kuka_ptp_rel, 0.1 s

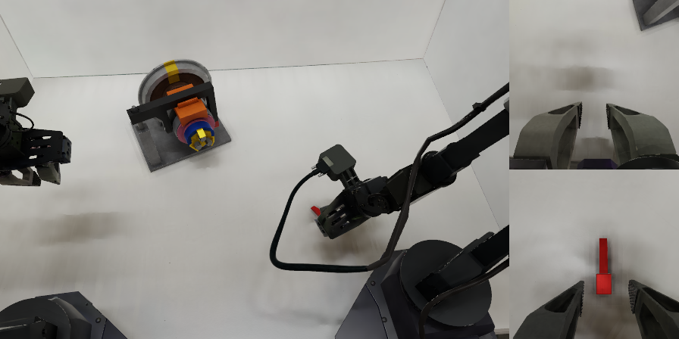R joints 23 -1 78 5 -12 -7, 193 -203 66, 40 18 -90, 42 -91 1, 37. L joints 2 -21 46 0 56 2, 258 298 206, 16 1 -99, -2 -100 -1, 27. Camera -119 -3 715, 56 -8 -83, -15 -99 -1

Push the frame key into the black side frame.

R: PTP_REL {A1 -0.06, A2 -0.29, A3 0.02, A4 -0.18, A5 0.31, A6 0.16}
R: GRIP(37.6)
L: GRIP(27.9)
